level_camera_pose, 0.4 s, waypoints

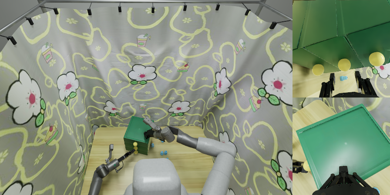R 1 1007 568, -56 71 44, 62 0 78, 0. L -94 1135 480, 74 21 64, 34 -94 -8, 45. Camera 1257, 1 73 68, 100 -1 0
R500752392444571544562500578000 L476784370574521564534406492045

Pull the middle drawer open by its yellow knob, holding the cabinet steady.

R500755392444571544562500579000 L482785375574521564534406492041
